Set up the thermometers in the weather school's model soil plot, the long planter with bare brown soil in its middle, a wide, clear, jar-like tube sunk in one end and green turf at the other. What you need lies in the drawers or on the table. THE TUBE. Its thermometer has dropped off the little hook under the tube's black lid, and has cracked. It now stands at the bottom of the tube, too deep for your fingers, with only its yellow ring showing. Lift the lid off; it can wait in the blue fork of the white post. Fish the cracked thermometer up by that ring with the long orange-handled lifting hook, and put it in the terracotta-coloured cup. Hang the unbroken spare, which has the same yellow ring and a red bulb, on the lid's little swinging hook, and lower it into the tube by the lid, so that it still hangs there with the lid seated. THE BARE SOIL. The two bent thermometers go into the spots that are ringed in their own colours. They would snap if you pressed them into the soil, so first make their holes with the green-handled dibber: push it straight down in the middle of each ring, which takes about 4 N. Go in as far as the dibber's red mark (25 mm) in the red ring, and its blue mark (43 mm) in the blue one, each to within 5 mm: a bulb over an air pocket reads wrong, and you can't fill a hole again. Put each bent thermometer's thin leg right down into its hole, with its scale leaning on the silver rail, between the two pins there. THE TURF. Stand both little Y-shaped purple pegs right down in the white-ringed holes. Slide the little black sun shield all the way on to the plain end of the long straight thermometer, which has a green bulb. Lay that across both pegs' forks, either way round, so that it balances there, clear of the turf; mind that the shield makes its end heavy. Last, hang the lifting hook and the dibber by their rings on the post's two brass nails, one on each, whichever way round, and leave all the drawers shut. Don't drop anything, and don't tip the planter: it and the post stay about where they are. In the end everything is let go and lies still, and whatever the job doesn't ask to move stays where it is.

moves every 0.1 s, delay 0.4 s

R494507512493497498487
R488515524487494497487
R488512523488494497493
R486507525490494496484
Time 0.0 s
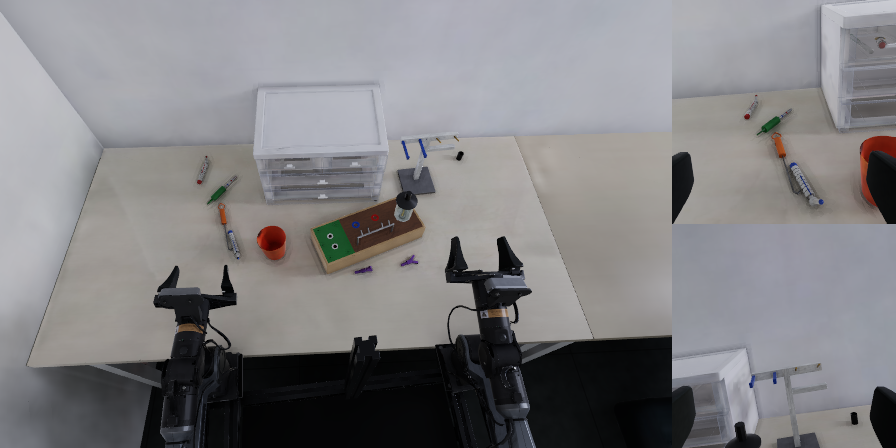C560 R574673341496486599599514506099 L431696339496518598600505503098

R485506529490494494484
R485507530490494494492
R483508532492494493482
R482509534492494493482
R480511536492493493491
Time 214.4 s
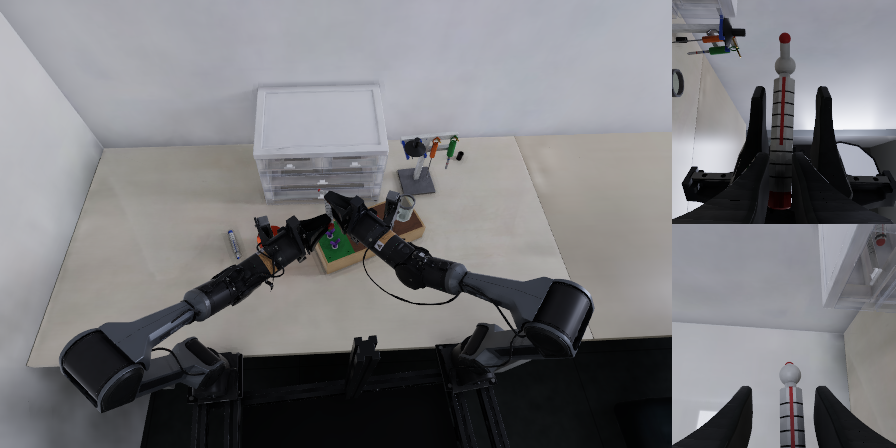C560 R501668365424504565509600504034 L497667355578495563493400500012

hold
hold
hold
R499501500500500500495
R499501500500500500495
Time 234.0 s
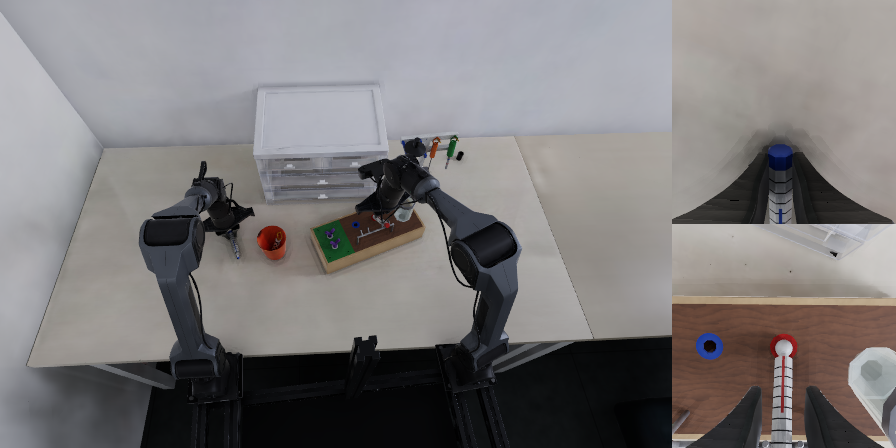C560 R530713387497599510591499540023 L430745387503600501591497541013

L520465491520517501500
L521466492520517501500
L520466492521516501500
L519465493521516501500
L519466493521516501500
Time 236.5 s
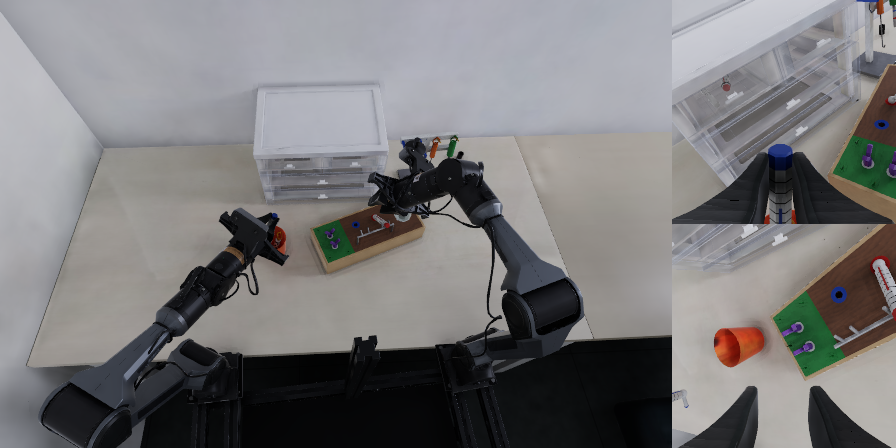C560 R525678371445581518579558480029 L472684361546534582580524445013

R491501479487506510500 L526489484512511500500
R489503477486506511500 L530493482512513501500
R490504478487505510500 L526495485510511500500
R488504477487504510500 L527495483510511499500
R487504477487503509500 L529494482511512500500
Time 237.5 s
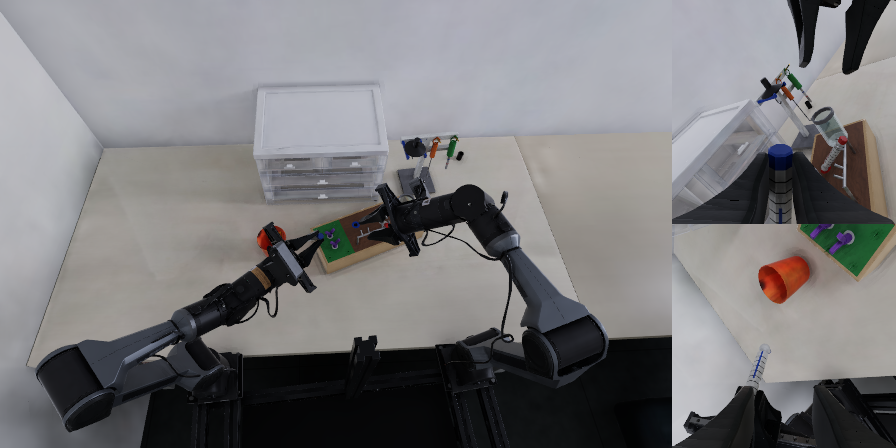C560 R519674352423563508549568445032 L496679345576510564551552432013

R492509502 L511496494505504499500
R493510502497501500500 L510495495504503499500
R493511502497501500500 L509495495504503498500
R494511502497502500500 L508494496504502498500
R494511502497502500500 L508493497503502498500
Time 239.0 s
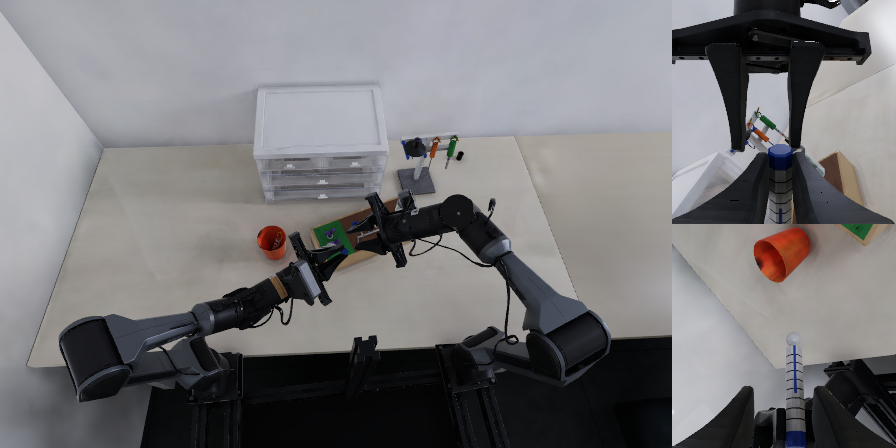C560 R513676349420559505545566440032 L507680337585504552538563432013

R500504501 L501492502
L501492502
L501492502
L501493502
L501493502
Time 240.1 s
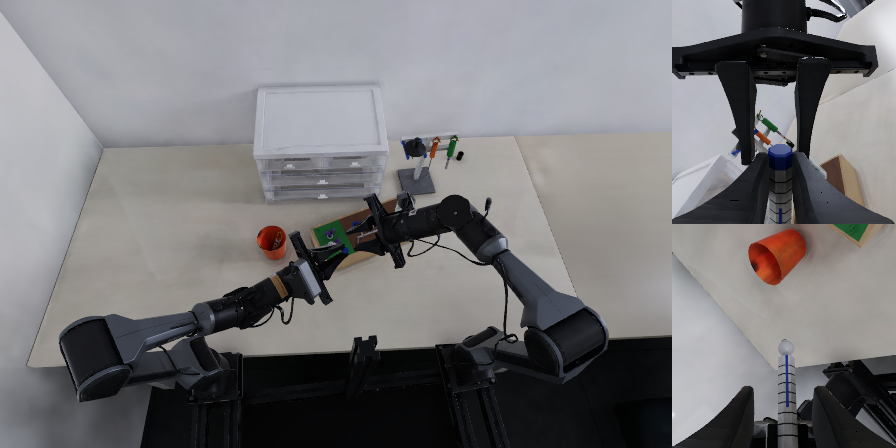C560 R513678349420560504545565438032 L508679337585503552539562432013

L500497502
L500497502
L500497502
L500497502
L500497502
L500498501
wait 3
R492505500
R486510501500501499500
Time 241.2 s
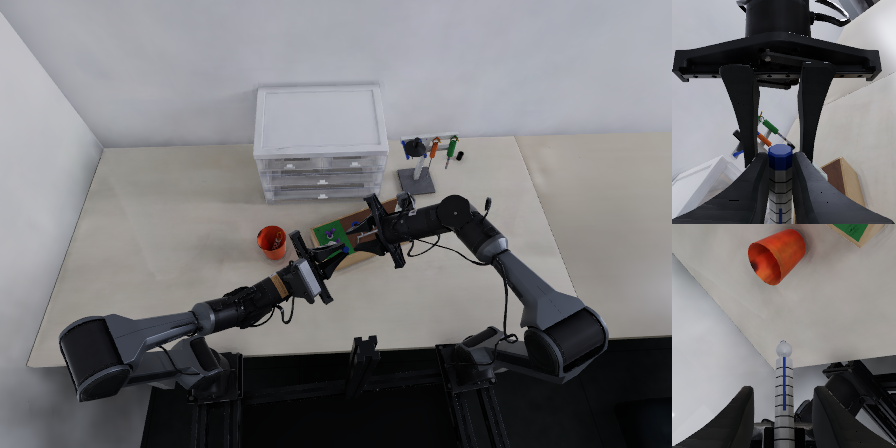C560 R513678349420560504545565439032 L508678337585502552540562432013

R484511501
R486510502
R489509502
R490508502
R493505501
R494504501
R494504501
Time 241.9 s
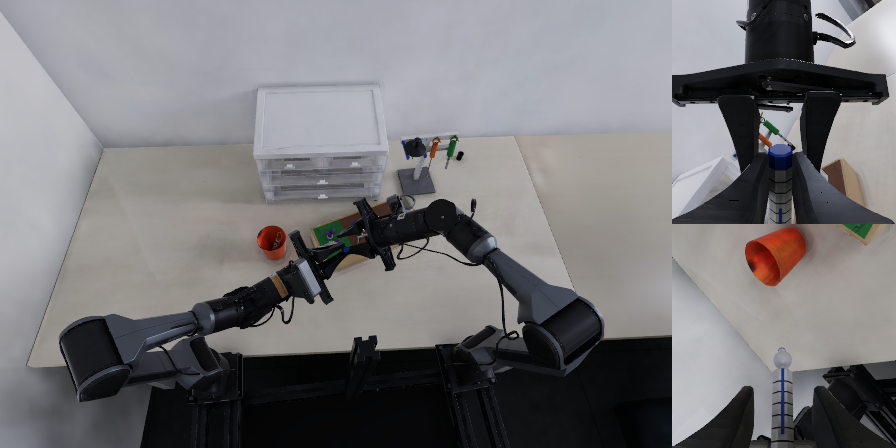C560 R508682349421561505546565439032 L508678337585502552540562432013

R493504501
R493505502
R495503501
R497501501
hold
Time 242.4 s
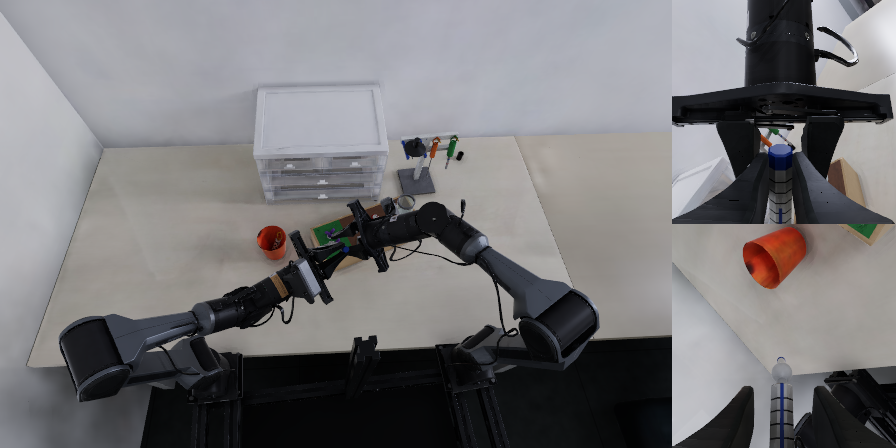C560 R504684350421561505545564438032 L508678337585502552540562432013

hold
hold
hold
R500499500501500500495
R500499500501500500495
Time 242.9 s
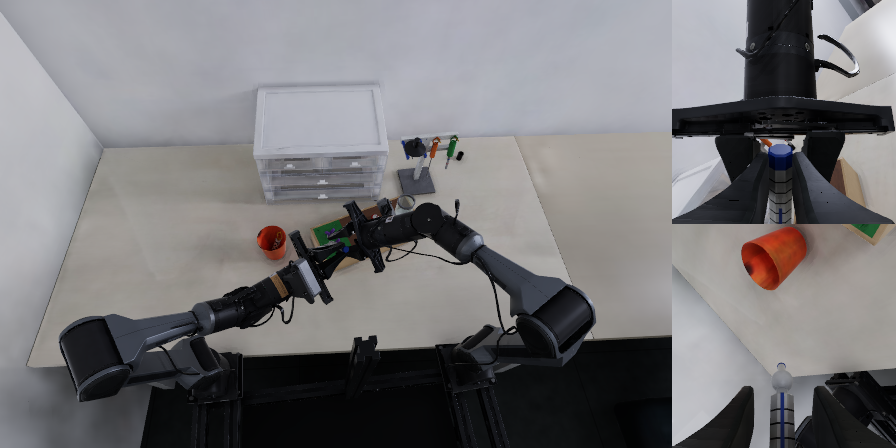C560 R503686350421561505545564438032 L508678337585502552540562432013

R500499500501500500490
R500499500500500500490
R500500500500500500490
R501500500500500500490
R501499500500500500492
R500500499500500500494
R500500499500500500495
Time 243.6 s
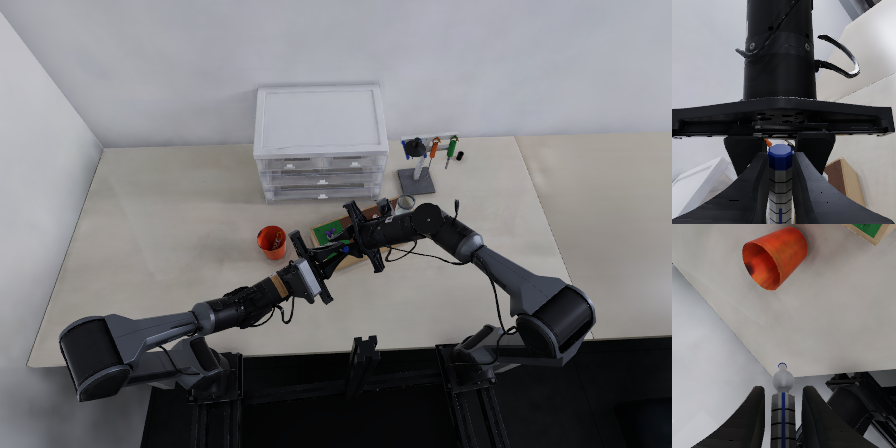C560 R503686350421561505545564438018 L508678337585502552540562432013

R500500499500500500495 L500500500500500500517
R501500500500500500505 L500500500501500500517
R501500500 L500500500500500500511
hold
hold
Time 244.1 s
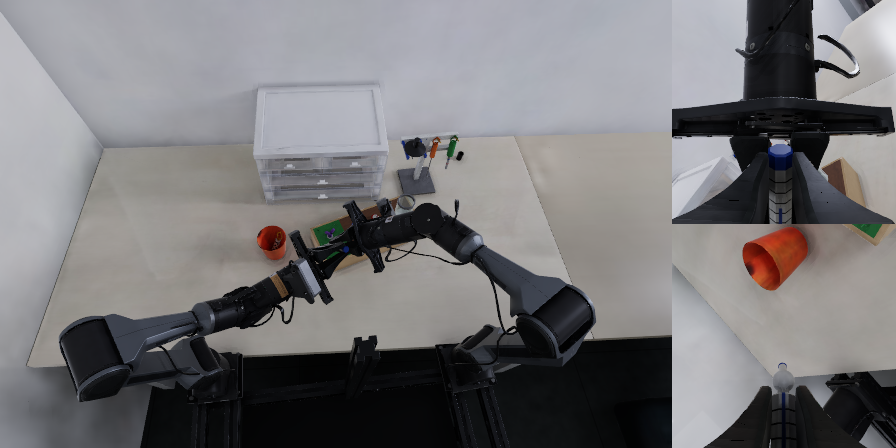C560 R503686350421561505545564438012 L508678337585502552540562432016

hold
R510494499501499499500 L489501494
R520488499503498497500 L478502487
R521494506507494492500 L473506496494496502500
R517501511511490487500 L473512508487493503500
R513507517514487484500 L477515522482490503505
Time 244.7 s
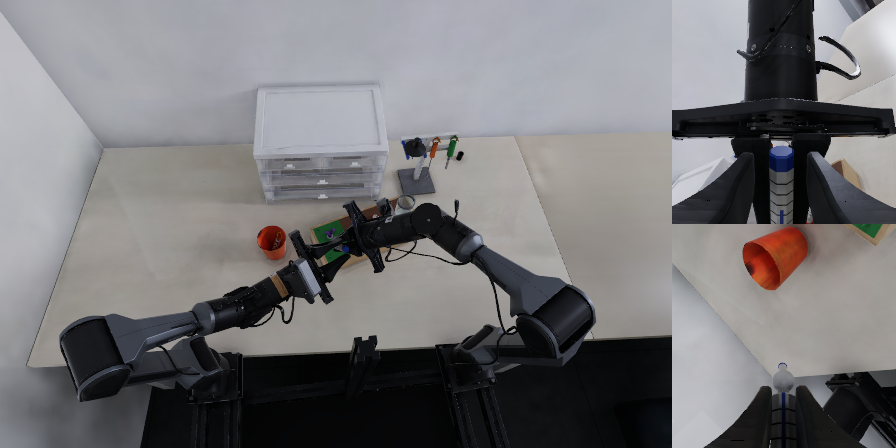C560 R503686350421561506545564438012 L508678337585501552540562433029

R511513521514486483500 L481516528479489502505
R511515522513486483500 L484513531479488501505
R511515521512486483500 L486511532479488501500
R511514521512485482500 L486513533479487501500
R512514521512485482500 L486515533478486501500
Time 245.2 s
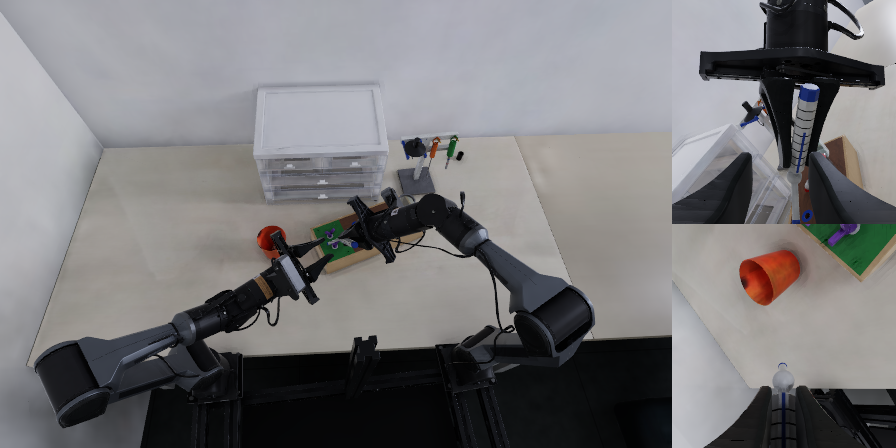C560 R508685354428569505558565451012 L498680340580508559547553429032

R511514521512484482500 L485516533479485501505
R511514520511484482500 L484515533479485501505
R510514520511484482500 L484515533480484501506
R510513520511484482500 L484515533480484501500
R510513520510483482500 L484515533481483501500
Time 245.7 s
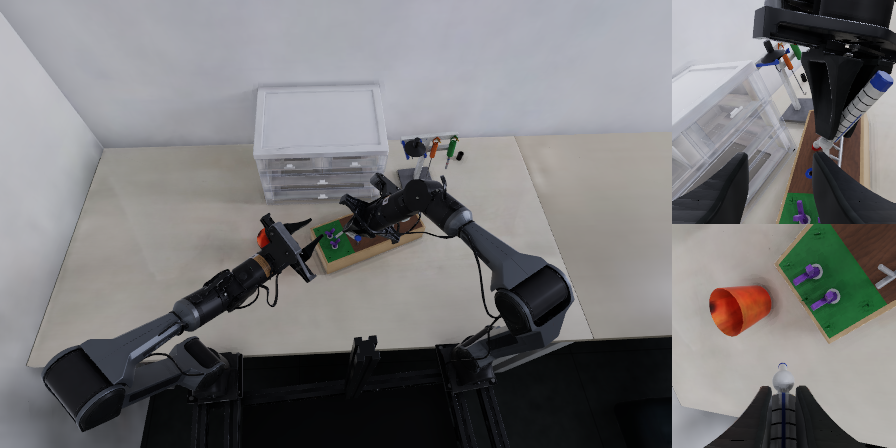C560 R510691363443582505579556475012 L493682353569525568561532427037

R510512521510483482500 L483515533481482500500
R511512521509483482500 L483514533482480499505
R511512521509484482500 L482514532482479499505
R511512521509484481500 L482514533484478500505
R511512521508484481500 L481514533486478501500
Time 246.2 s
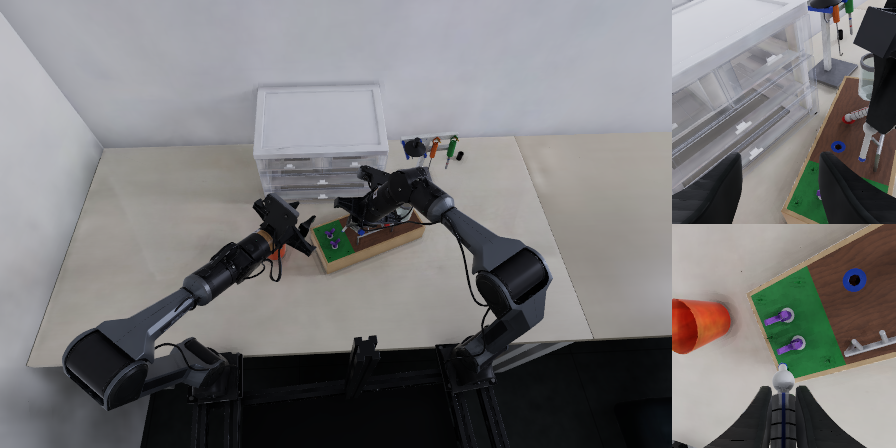C560 R511697370461592507592539501012 L487686367553543573576513437043

R511511521508484481500 L480513533487478501500
R511511521508484481500 L479512533488477501500
R509506515506489487500 L484509522492484501500
R507506511504492490500 L485508520494485501500
R505506508503495493500 L486507519495485501500
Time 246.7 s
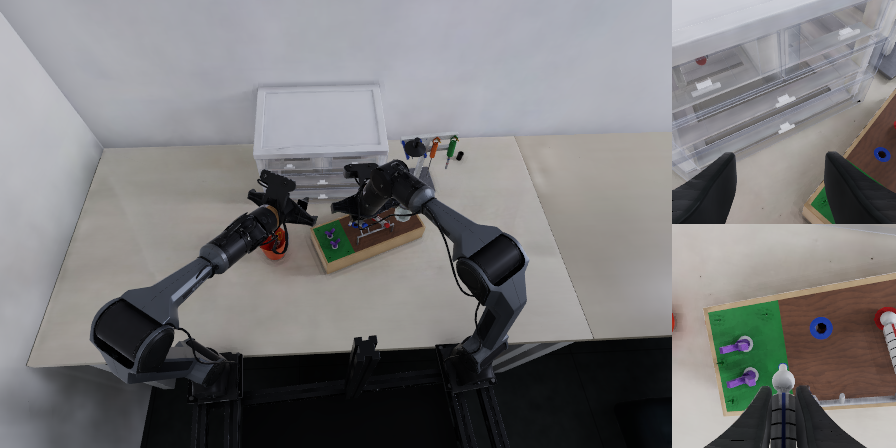C560 R513703378481598511595516526012 L482690382534558574591499460049

R505506508503495494500 L486506520495484501500
R504504507502497495500 L487504513497489502500
R503503506502498497500 L488504511497490502500
R502502505502499498500 L489503510498491502500
R501502505 L489503510498491502500
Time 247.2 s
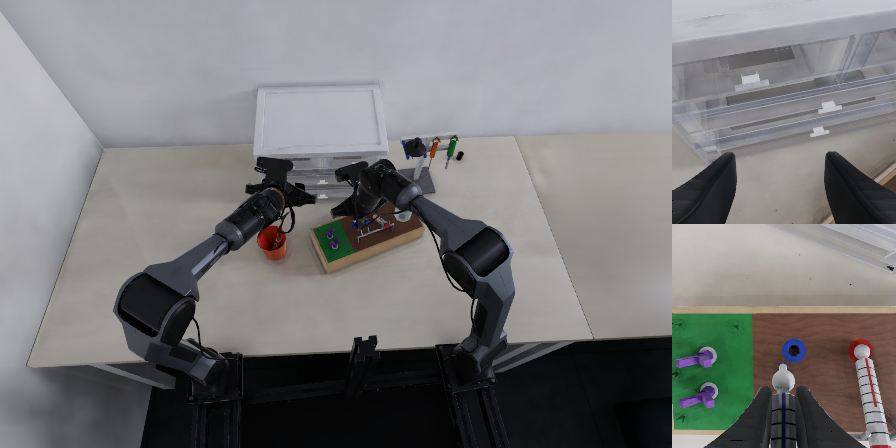C560 R514708382493599514592501540012 L477694393518566573598493482049

R501502505 L489503509499492502500
R502503504 L489502509499492502500
R502504504 L490502509499492502500
R502505503 L490502508498492502500
R502503504 L491501506499494502500
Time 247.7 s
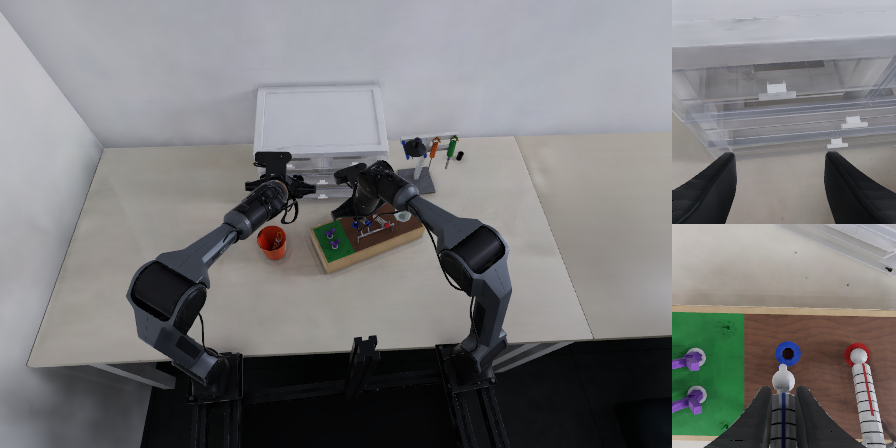C560 R515711383495599514591498542012 L475695398509568573600493494049

R502501503 L492500503499496502500
R502499503 L492500501500498502500
R502499503 L493499501
R502499503 L493500500
R503499503 L494500500
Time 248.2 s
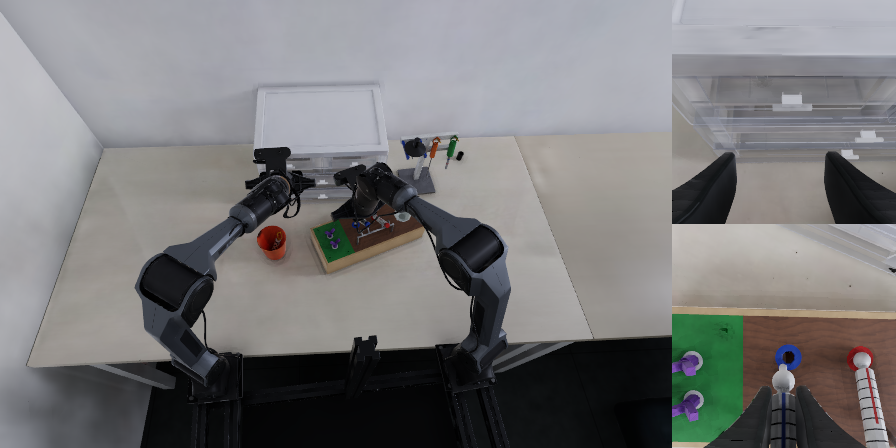C560 R514712383495599514591498542012 L474696401504569572600492502049

R503499503 L494500500
R502499503 L494500500
R501499502 L494500500
R501499502 L494500500
R501499502 L495500499
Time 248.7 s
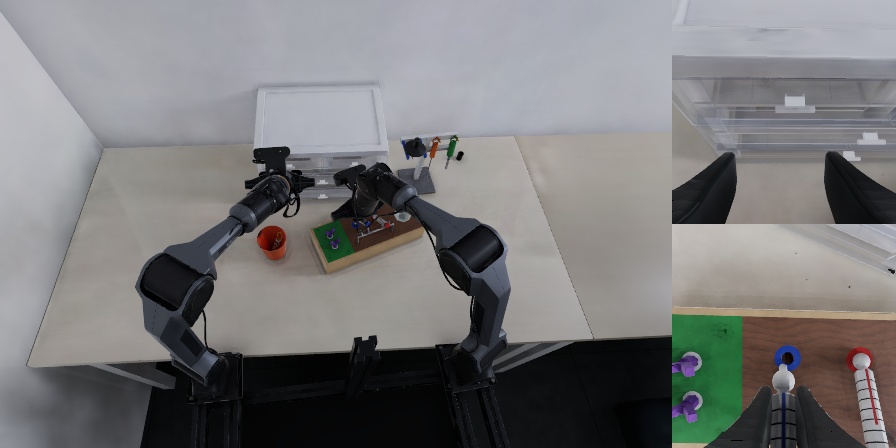C560 R515712383496599515591498542012 L473696401503569572600492503049

R502499502 L496500499
R502499502 L497500499
R501499502 L498500499
L498500499
R501499501 L498500499
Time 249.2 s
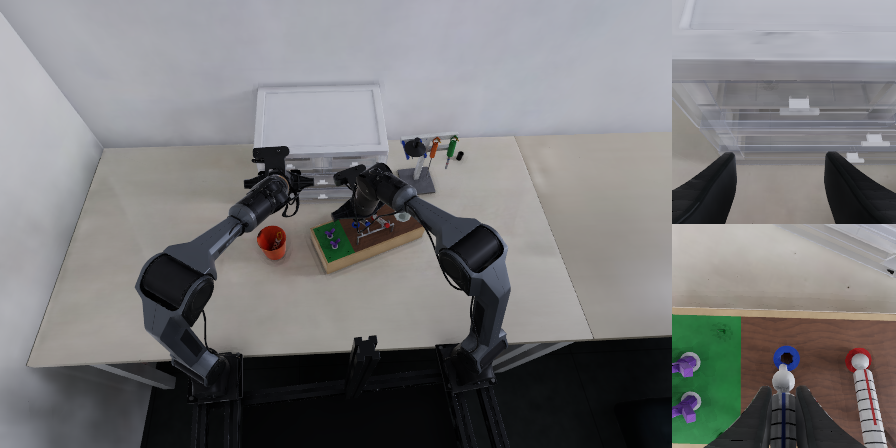C560 R515712383496599515591497542012 L472696402502569572600493503049

R501499501 L498500499
R501499502 L498500499
R501499502
R501499501
hold
R501499501
R501499502
R501499502
R501501502
R500504502
R500506502
R501508501
R501506501
R501503501
hold
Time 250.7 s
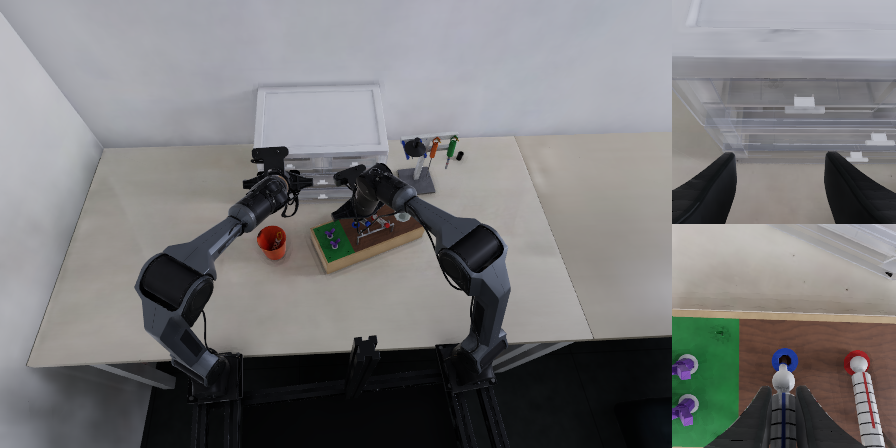C560 R515713383496599516590497542012 L472696402501569572600494504049

hold
hold
hold
R500502501
R500503501
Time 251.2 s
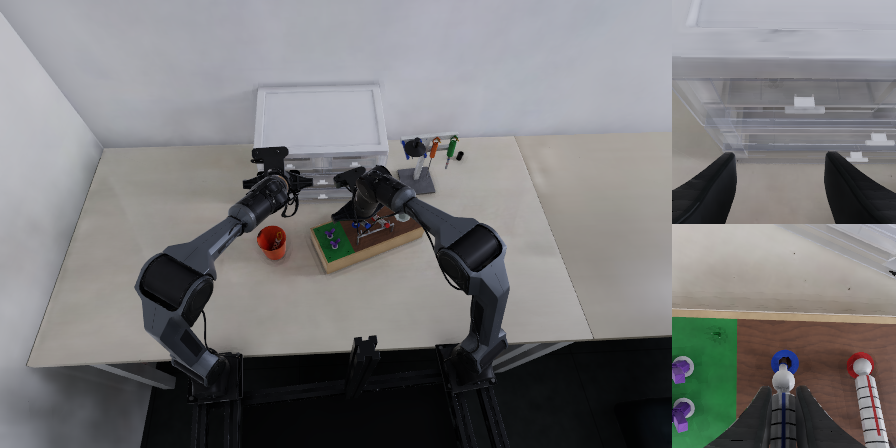C560 R515715384496599516590497543012 L472696402501569572600494504049

R500504500
R500504500
R500504500
R500504500
R500505500
R500505500
R500503500
hold
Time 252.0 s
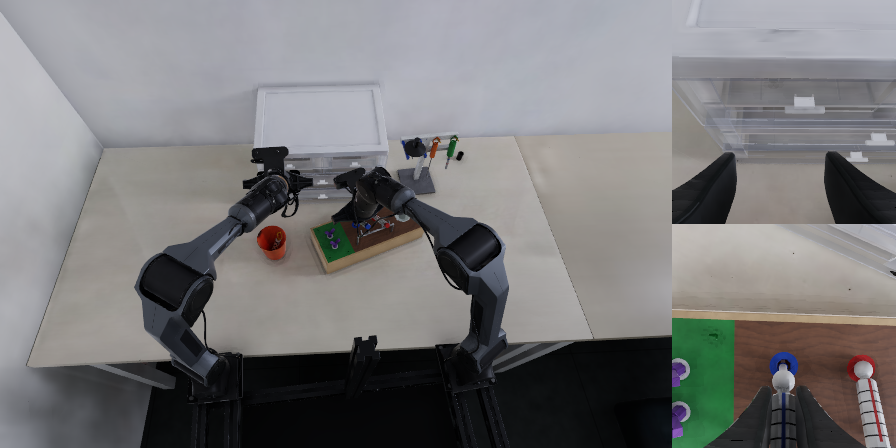C560 R515716384496599516590496543012 L472696402501569572600494504049

hold
hold
R500505500
R500510501
R500510501
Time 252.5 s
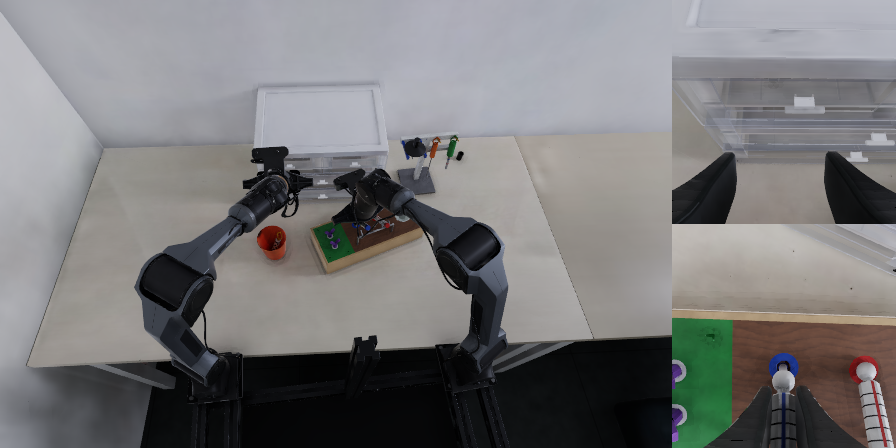C560 R515718384496599516590496543012 L472696402501569572600494504049

R500509501
R500508500
R500508500
R500507500
R500507501
R500507501
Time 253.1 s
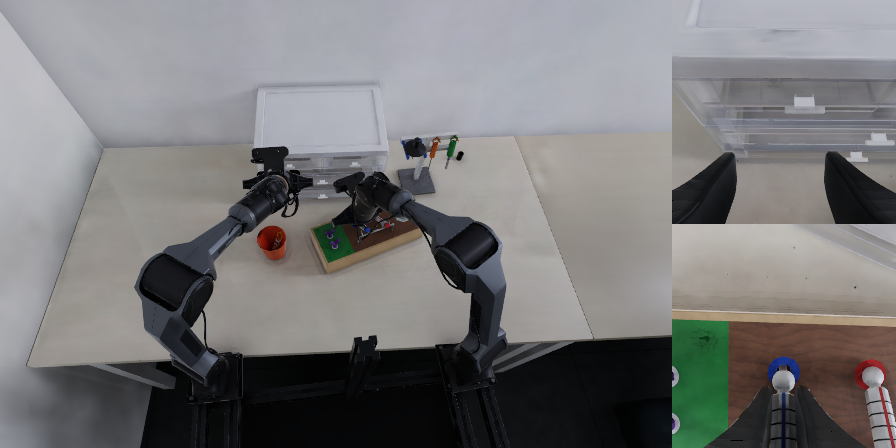C560 R515721384496599516590496543012 L472696402501569572600494504049

R500505500
R500503500
hold
hold
hold
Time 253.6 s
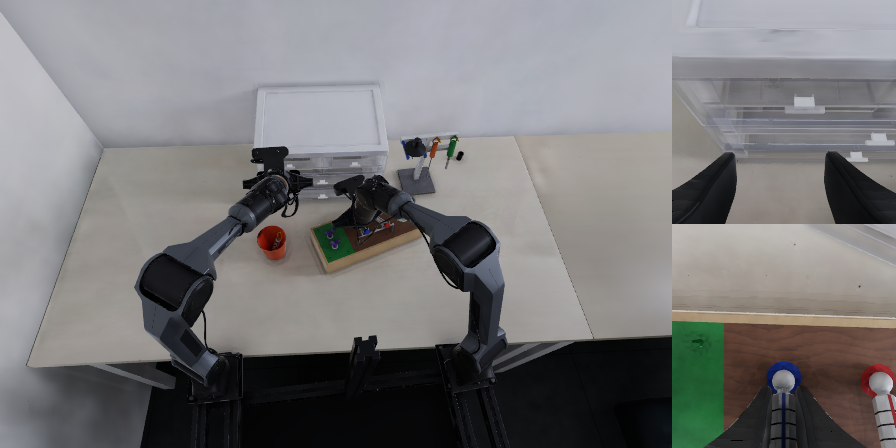C560 R515724384496599516590496543012 L472696402501569572600494504049

R500500500500501500514
R500501500500501500512
R500500500500501500506
hold
hold
hold
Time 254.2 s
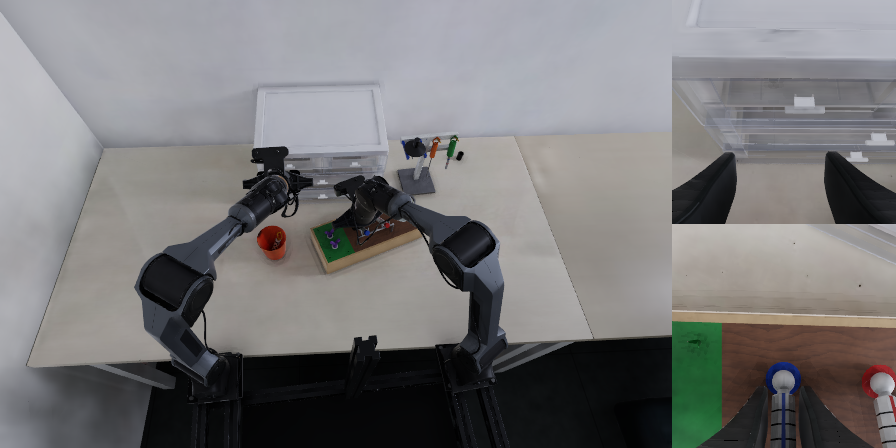C560 R515724384496599516591496542020 L472696402501569572600494504049

R501488497
R502476494
R506466494503500500500
R508458497507500501500
R512462505515500502500
R518470510520500502500
R521476515523499503500
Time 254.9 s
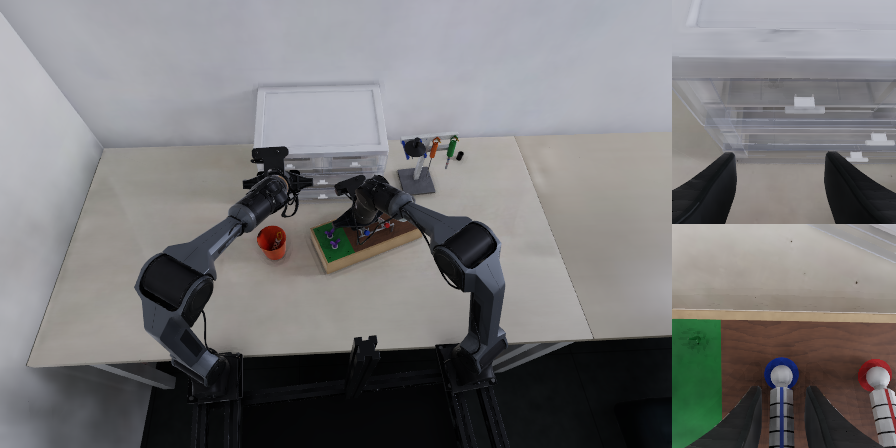C560 R516722383497599516591496541023 L472696402501569572600494504049

R520476519525499504500
R522474522525499506505 L505503507
R523472523525499507505 L508506513
R524471524525498508505 L511509519499500501500
R525470523525497508500 L513511521
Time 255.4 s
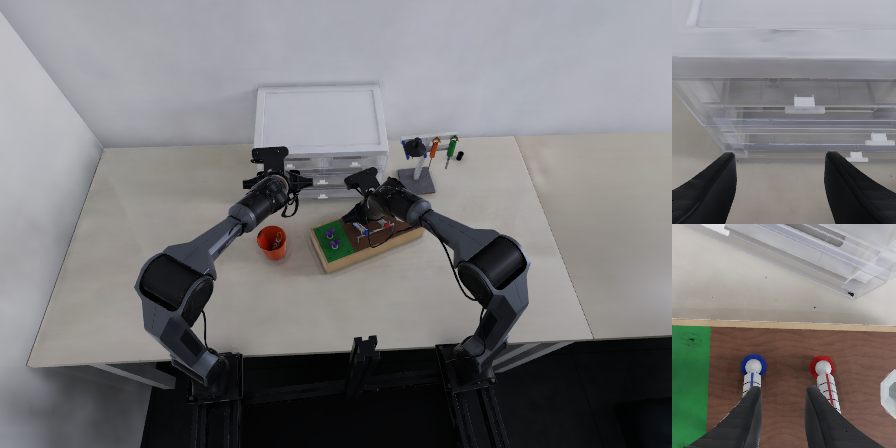C560 R521710385494593537591490541023 L472696402501569572600494504049

R526468524525496509500 L511510520
R527466524525495510500 L508509518
R528465524524494511500 L504507517
R528465523523494511500 L502506518
R519473516516495508500 L502505513
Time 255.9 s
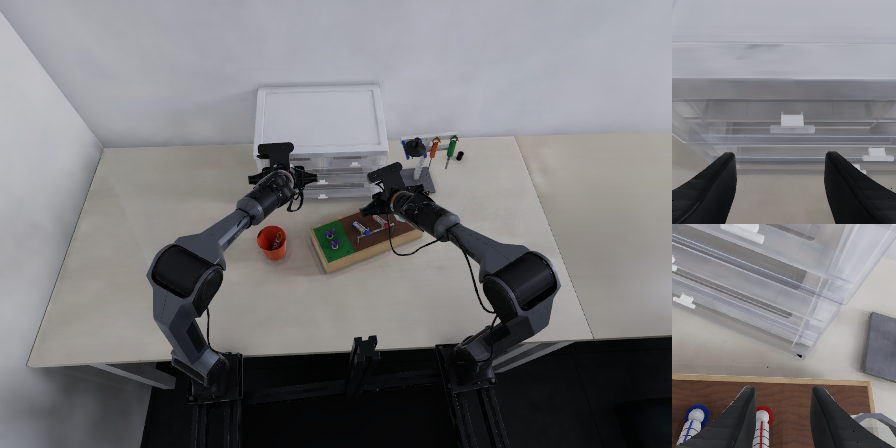C560 R531702393484575564591486539030 L474699407501570572600495504049

R519472516514493508506 L502503508
R522472518514492509506 L503502504
R520476515512493508500 L503501503
R521480517511491508500 L503501503
R521481518510490508500 L503501503
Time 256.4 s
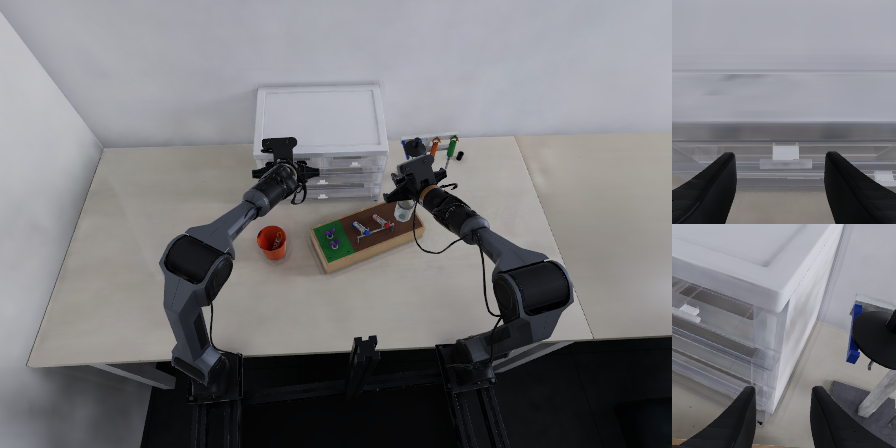C560 R542692401470551580590488542031 L475701413500570571600496504049

R521482518509490508500 L503501503
R515486513506492505500 L503501503
R513489511505493504500 L503501503
R512492510504493504500 L502500502
R512493510504493504500 L502499501
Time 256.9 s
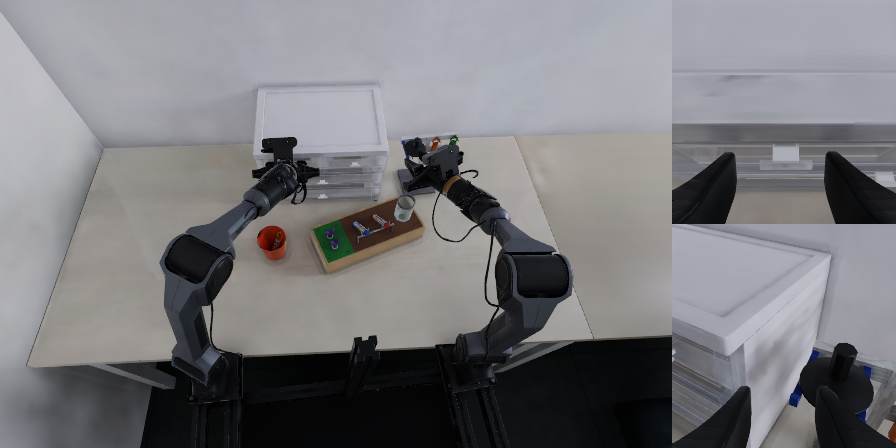C560 R552686408455536582586492551035 L475701413500570571600496504049

R511494508503494503500 L501499501
R510494507503495502500 L501499501
R510494507503496502500 L501499501
R510494507503497502500 L501499501
R510494507503497502500 L501499501
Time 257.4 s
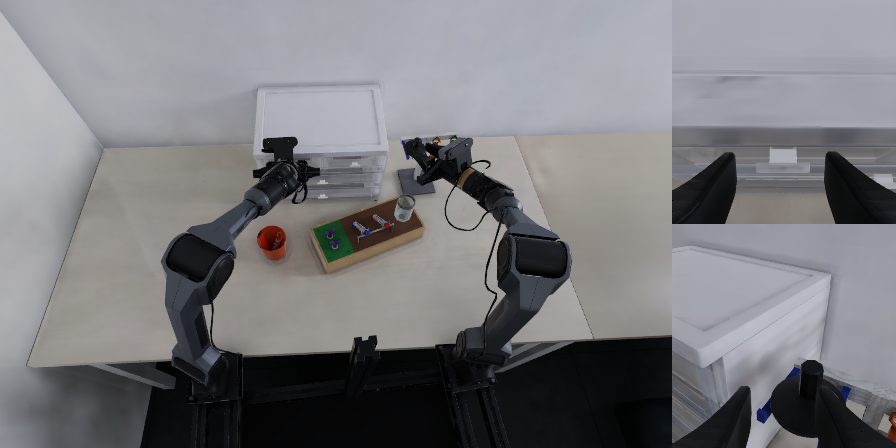C560 R557684412444529578580496559035 L475702413500571571600495505049

R508494506502498502500 L501499501
R506494504
R504494503
R504494502
R504494503
